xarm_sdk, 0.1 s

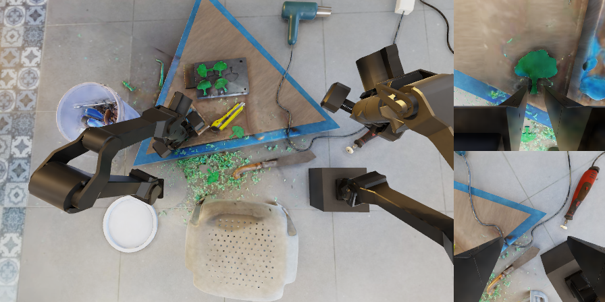R 210 -271 250, 20 -13 -97, -50 -87 2, 86. L 180 230 65, 1 0 -100, 64 -76 0, 21. Camera 55 34 796, 10 5 -99, 0 -100 -5
right.set_servo_cartesian([209.6, -270.6, 250.0, 179.1, -13.8, -29.8])
right.set_gripper_position(850)
left.set_servo_cartesian([179.7, 229.5, 64.7, -180.0, -0.4, 40.1])
left.set_gripper_position(207)

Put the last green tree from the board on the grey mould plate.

right.set_servo_cartesian([209.6, -270.6, 250.0, 179.1, -13.8, -29.7])
left.set_servo_cartesian([178.8, 229.7, 61.9, -179.8, -0.5, 40.1])
left.set_gripper_position(206)
